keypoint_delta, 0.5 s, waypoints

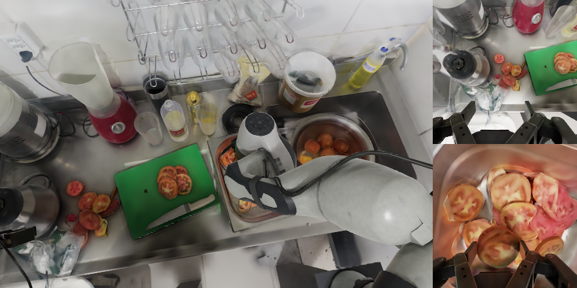R 97 918 267, -1 100 0, 54 0 -84, 75. L -463 641 19, -3 97 25, 99 -1 16, 88. Camera 1207, 0 94 35, 100 0 0

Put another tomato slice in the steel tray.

R500500500493500510507500490 L500500500495501499504500501
